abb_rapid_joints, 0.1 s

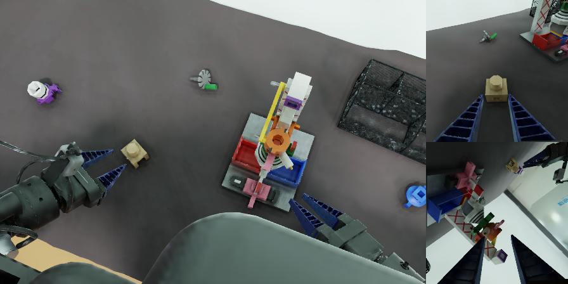R joints 12 -29 9 -109 -103 49 44, 302 -71 156, 42 86 -29, -56 50 66, 43. L joints 28 61 -26 -103 33 -21 86, 273 297 64, 81 -41 -43, -45 -89 0, 41. Camera 114 21 892, 30 12 -95, 36 -93 0
T_ROB_R: MoveAbsJ [12.1,-29.4,8.7,-109.0,-103.3,49.2,43.8], vmax, fine, tool0;
T_ROB_R: g_MoveTo 42.8;
T_ROB_L: MoveAbsJ [27.6,60.9,-25.6,-103.0,32.9,-20.7,85.9], vmax, fine, tool0;
T_ROB_L: g_MoveTo 41.0;

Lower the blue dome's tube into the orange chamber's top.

T_ROB_R: MoveAbsJ [14.7,-32.8,7.4,-115.3,-95.8,46.6,38.0], vmax, fine, tool0;
T_ROB_R: g_MoveTo 43.9;
T_ROB_L: g_MoveTo 40.4;
